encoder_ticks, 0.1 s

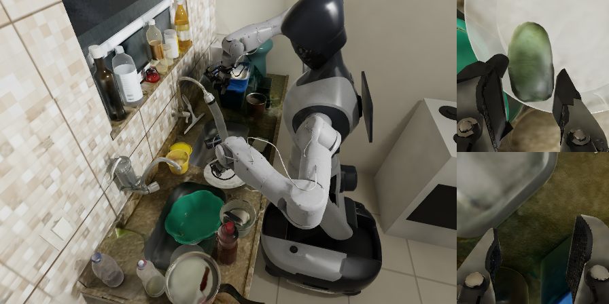R joints 60 -54 -60 -93 30 -17 51, 488 -229 339, 23 20 -95, 75 -66 4, 48. L joints 46 -4 -49 -127 4 -13 -58, 343 251 261, 26 -38 -89, -77 -63 4, 28. Camera 136 983 1129, 17 -69 -71, -97 -25 1
2734,1429,1368,988,2395,1854,2631,48,2574,2005,1494,605,2095,1902,1388,28

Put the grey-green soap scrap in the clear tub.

2677,1399,1385,987,2372,1869,2605,49,2590,2112,1506,598,2070,1837,1446,0
